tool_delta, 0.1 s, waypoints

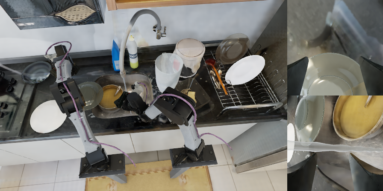R -166 866 483, -64 39 67, 65 73 20, 55. L -487 817 640, -50 80 33, 56 1 83, 87. Camera 1087, -2 85 52, 100 3 0

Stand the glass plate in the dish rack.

R447472565522479492499 L505500494500502499501
